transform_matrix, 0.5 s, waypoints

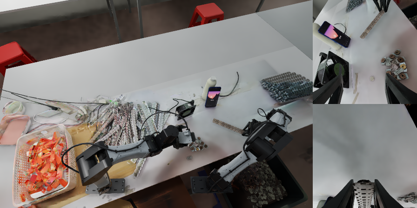R 273 -519 51, 16 29 -95, -89 46 -1, 30. L 229 -152 168, 44 -77 -46, -87 -24 -43, 59. Camera -88 4 974, 53 0 -85, -1 -100 -1
right matrix: -0.428 -0.890 0.158 0.273 -0.843 0.456 0.285 -0.519 -0.326 -0.010 -0.945 0.051; gripper: 0.030
left matrix: -0.222 -0.870 0.441 0.229 -0.595 -0.237 -0.768 -0.152 0.773 -0.433 -0.464 0.168; gripper: 0.059

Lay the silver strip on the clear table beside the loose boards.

right matrix: -0.439 -0.888 0.136 0.267 -0.830 0.459 0.317 -0.512 -0.344 0.027 -0.939 0.026; gripper: 0.000
left matrix: -0.214 -0.865 0.454 0.230 -0.597 -0.252 -0.762 -0.152 0.773 -0.434 -0.462 0.168
